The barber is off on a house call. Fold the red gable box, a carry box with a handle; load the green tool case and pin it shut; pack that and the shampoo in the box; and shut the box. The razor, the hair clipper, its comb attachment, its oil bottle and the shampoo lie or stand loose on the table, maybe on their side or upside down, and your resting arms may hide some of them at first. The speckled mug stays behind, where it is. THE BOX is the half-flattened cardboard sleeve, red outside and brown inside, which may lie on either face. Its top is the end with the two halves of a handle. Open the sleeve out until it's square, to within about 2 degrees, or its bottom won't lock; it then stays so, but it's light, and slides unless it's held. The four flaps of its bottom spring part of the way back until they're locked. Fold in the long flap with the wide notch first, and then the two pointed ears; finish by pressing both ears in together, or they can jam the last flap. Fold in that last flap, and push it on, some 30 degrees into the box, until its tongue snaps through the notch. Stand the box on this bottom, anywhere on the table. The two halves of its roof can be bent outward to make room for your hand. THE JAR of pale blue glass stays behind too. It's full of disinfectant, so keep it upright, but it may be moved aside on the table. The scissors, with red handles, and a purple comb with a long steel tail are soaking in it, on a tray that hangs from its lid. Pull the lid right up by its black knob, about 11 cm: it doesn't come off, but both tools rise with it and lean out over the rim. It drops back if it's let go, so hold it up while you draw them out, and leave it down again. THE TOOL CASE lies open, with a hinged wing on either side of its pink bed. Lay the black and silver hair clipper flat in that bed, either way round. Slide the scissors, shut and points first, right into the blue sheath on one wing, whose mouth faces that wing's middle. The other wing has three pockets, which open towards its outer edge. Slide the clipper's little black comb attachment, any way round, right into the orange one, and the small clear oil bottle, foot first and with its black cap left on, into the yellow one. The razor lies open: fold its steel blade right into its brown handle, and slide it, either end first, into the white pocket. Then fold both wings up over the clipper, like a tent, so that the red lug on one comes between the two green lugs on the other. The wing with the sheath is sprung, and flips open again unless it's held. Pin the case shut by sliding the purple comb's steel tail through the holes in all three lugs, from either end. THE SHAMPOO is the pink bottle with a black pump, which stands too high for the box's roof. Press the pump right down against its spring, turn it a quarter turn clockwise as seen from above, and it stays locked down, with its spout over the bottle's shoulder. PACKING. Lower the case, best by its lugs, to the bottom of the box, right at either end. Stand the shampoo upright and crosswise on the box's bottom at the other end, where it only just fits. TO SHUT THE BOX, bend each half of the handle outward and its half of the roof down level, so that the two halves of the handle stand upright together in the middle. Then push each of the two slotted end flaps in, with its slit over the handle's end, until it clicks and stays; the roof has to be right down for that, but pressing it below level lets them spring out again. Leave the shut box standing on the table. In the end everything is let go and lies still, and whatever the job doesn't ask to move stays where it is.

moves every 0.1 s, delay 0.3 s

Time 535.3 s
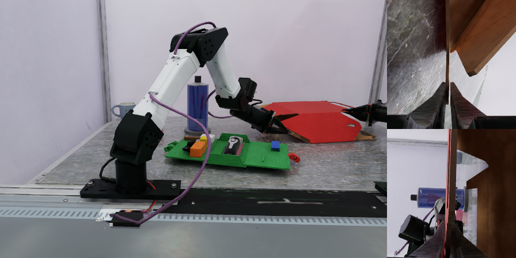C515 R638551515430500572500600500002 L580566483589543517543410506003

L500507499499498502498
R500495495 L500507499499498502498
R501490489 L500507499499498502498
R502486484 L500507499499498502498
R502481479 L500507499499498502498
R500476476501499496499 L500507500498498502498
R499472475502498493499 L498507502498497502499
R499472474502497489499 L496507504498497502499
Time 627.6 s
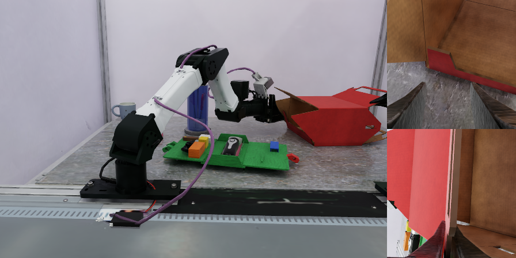C515 R641537481435523573538592505003 L582557516593501538538497407035

L507466495507502496500
L506466496507501496500
L506466496507501496500
L506468496506501496500
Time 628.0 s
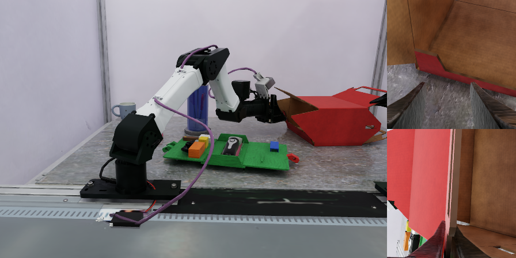C515 R641537481435523573538592505003 L583557514594501535535497406035

L504473497505501497500
L502486498503500499500
hold
L498512500
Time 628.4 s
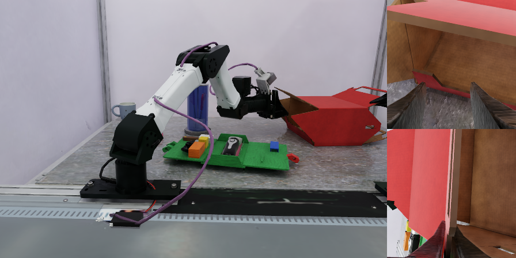C515 R641537481435523573538592505003 L585550514594496534534500406035

L498515500497500502500
L499513500498500502500
L499511501
L499511501
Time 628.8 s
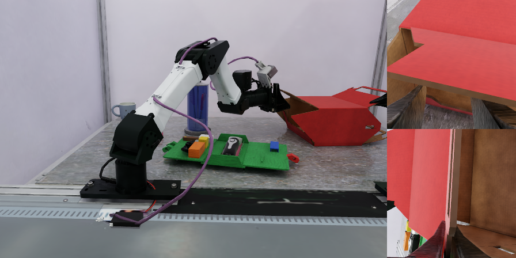C515 R641537481435523573538592505003 L585545513594494534534502406035

L499510501
L499510501
L499510501
L499509501
L499509501
L499508501
L499507501
L499505501
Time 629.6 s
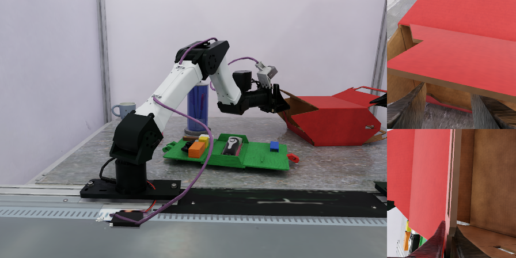C515 R641537481435523572538592505003 L585546513594494534534502406035

hold
hold
L500497500
L501498500
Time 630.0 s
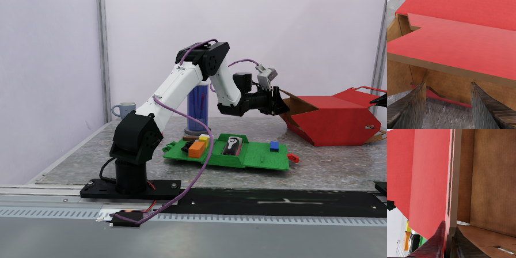C515 R641537481435523572538592505003 L585548513594496534534501406035

L489498498500499499500
L478498496500498499500
L468497495500495499500
L463483499503493498500
L464461511507488495500
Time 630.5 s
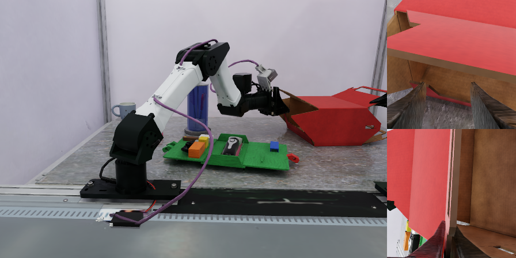C515 R641537481435523572538592505003 L584550512594497534534500406035

L469445521511485493500
L480443530513485493500
L487451531511487494500
L492461530509490495500
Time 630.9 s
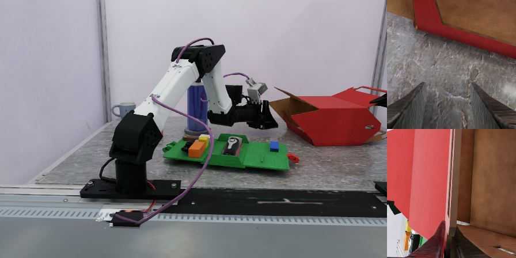C515 R641537481435523572538592505003 L573561510592506539540494408035

L496463525508493495500
L498467524507494496500
L497478520504495498500
L498484519503495498500
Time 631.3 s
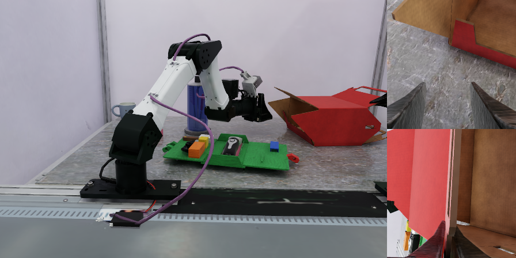C515 R641537481435523572538592505003 L570553518587499549549499413035

L498488519502496499500
L497492518502496499500
L497494518501496499500
L496494517501496499500
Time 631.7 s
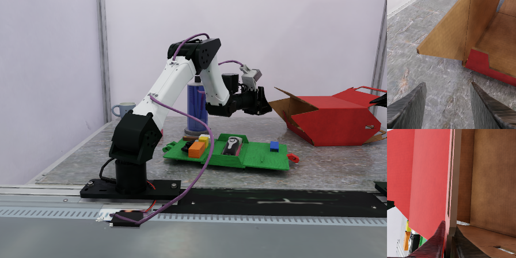C515 R641537481435523572538592505003 L570549521586496551551501414035

L497492514501496499500
L497491511501496499500
L498490509502497499500
L498489508502497499500
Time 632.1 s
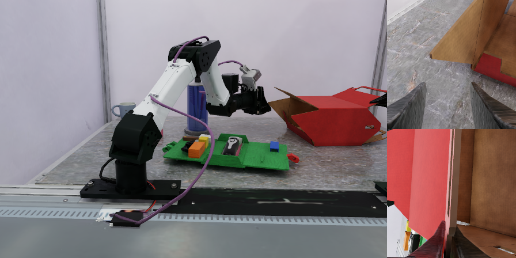C515 R641537481435523572538592505003 L570550524585497552552500415035

L498489508502498498500
L498489508502498498500
L499489507502498498500
L498493505
